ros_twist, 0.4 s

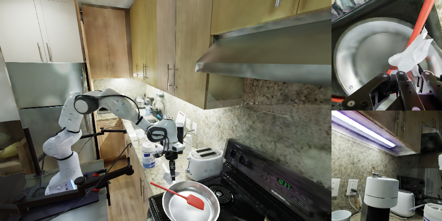R 560 -377 212, -5 -29 -96, 44 85 -28, 17. Camera 203 -1040 863, 40 86 -30, 91 -42 0

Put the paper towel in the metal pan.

twist: {linear: {x: 0.005, y: -0.111, z: -0.041}, angular: {x: -0.14, y: -0.02, z: -0.22}}
gripper: {position: 0.000}
